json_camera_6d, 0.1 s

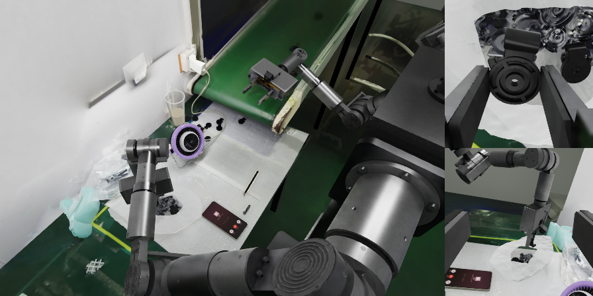R 102 -174 932, -65 60 -47, -75 -61 26, 57. L -237 190 972, -1 62 79, 94 -26 21, 27. Camera 969, -1 -63 -77
{"right": {"position": [0.102, -0.174, 0.932], "rotation": [0.129, -0.516, -0.847, -0.751, -0.608, 0.256], "gripper": 0.057}, "left": {"position": [-0.237, 0.190, 0.972], "rotation": [-0.329, -0.743, 0.584, 0.944, -0.255, 0.208], "gripper": 0.027}}

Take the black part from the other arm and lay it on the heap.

{"right": {"position": [0.102, -0.174, 0.932], "rotation": [0.130, -0.515, -0.847, -0.751, -0.609, 0.255], "gripper": 0.056}, "left": {"position": [-0.236, 0.213, 0.998], "rotation": [-0.328, -0.737, 0.592, 0.945, -0.252, 0.209], "gripper": 0.000}}
